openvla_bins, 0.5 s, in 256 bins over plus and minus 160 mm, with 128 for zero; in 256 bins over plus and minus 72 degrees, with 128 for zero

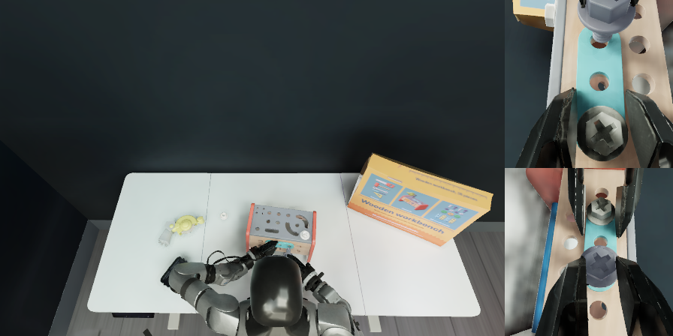R 129 317 1051, -63 -53 57, -5 -71 -71, 21. L 81 281 1084, 84 -39 39, -1 70 72, 34. Camera 1172, -2 -57 -82

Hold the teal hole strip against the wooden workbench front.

129 123 131 127 128 129 0 128 128 128 128 128 128 0
